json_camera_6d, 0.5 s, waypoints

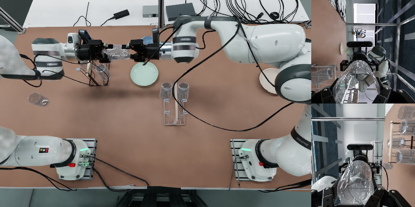R -153 -255 715, -100 0 2, 2 33 94, 68. L -201 -253 716, 100 0 -2, -2 -33 -95, 79. Camera 936, -2 -32 -95
{"right": {"position": [-0.153, -0.255, 0.715], "rotation": [0.010, -0.944, 0.329, 0.020, 0.329, 0.944], "gripper": 0.068}, "left": {"position": [-0.201, -0.253, 0.716], "rotation": [0.004, -0.945, 0.326, -0.023, -0.326, -0.945], "gripper": 0.079}}

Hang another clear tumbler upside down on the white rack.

{"right": {"position": [-0.151, -0.254, 0.714], "rotation": [0.007, -0.944, 0.329, 0.029, 0.330, 0.944], "gripper": 0.029}, "left": {"position": [-0.201, -0.254, 0.716], "rotation": [0.003, -0.945, 0.327, -0.023, -0.327, -0.945], "gripper": 0.089}}
